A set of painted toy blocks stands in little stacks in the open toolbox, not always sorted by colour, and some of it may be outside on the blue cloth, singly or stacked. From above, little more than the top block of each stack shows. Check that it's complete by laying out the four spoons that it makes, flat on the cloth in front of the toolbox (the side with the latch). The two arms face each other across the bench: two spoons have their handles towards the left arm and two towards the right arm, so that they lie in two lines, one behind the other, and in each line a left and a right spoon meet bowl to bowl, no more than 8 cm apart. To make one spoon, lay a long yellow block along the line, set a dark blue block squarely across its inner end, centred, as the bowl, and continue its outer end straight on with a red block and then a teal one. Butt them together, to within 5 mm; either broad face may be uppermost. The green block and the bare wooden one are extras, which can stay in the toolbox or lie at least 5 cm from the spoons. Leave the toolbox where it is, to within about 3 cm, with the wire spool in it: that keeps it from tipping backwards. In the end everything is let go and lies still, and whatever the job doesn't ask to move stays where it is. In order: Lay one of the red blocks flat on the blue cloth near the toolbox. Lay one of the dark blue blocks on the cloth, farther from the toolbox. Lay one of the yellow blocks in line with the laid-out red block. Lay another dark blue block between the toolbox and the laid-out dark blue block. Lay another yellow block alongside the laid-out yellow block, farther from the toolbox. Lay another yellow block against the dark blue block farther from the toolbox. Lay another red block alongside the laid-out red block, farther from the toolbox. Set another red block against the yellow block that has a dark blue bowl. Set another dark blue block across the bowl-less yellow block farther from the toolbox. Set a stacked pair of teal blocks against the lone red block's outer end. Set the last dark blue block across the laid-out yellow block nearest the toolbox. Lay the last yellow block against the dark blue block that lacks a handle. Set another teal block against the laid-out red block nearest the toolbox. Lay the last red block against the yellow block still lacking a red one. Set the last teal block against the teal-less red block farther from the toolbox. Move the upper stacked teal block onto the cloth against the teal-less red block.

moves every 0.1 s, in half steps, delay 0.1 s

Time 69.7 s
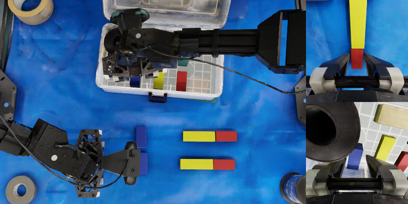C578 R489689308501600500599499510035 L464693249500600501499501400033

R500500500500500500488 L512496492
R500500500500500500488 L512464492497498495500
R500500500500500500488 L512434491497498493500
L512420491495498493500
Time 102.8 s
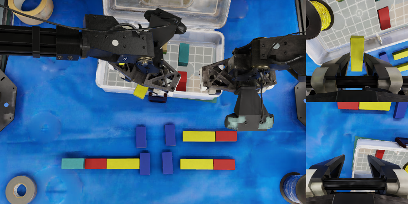C578 R542668293496600501400496498050 L495670296498600501589502455026

R486518573499506494500 L475484464501530496490
R474516570499506494500 L475486466501528496490
R462516567499508494500 L472486461501532496490
R454514566499508494500 L468488458501536496490
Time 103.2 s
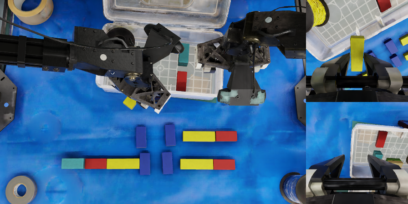C578 R539668305497600501400497501050 L491670289498600501579502439026

R464514549499506494500 L477488466501528496490
R463516547499506494500 L474488461501532496490
R457516546499504494500 L468488458501538496490
R455520545499506494500 L462504448501542496490
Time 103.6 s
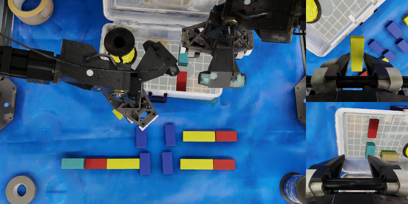C578 R531668313497600501400497504050 L485670282499600501565502424026

R460524542497506493500 L464516449499542496490
R465528535497506493500 L467528454498540498490
R471532530497506493500 L472532461500536498490
R476536525499506494500 L476534468500534500490
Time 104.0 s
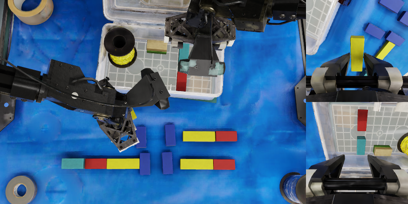C578 R523670319498600501400498507050 L479674273499600501543501410026

R481538520499508496500 L479536473500532500490
R490530516499506496500 L489524485500520500490
R499530514499504496500 L490526490500520500490
R504532511 L492528490500524500490
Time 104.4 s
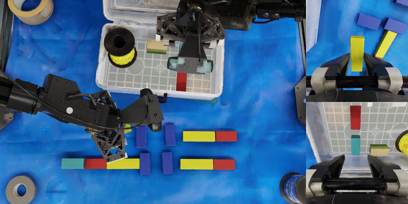C578 R520673321499600501400499508050 L475679268500600501526501404026

R504528509 L494524492500520500490
R506532508 L495524497500522502490
R509532506 L498524500500526502490
R511532507499504496500 L498522502502522502490
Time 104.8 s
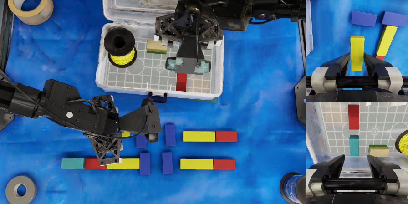C578 R519675321498600501400498508050 L474683266500600501512501401026

R513534505499504494500 L500520502500516500490
R515536505497502493500 L500520500500514500490
R516534504497502493500 L500516500500512500490
R516530504497502493500 L498516502500506502490
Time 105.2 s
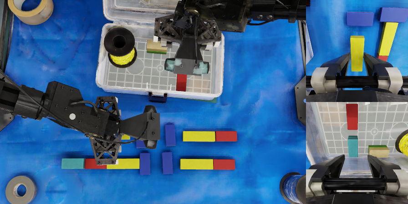C578 R518677321498600501400497509050 L474685266500600501501501400026

R516524504497502493500 L500518500
R516524504497502493500 L500514502
R516524504497502493500 L500510502
R517524506498502491500 L498506502
